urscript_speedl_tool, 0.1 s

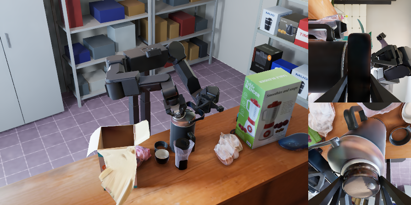R 123 976 1336, 29 92 25, -94 32 -10, 61. L 231 1007 1401, -64 0 -77, 0 -100 -1, 33. Base. Camera 1235, 0 56 83, 100 0 0

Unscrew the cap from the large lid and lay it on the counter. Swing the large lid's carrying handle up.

speedl(in_tool([-0.001, 0.004, -0.001, -0.04, -0.02, 0.03]), a=5) # right
rq_move(205) # right
speedl(in_tool([-0.003, -0.002, 0.003, 0.00, 0.00, 0.00]), a=5) # left
rq_move(255) # left
set_base([0.000, 0.000, 0.00])
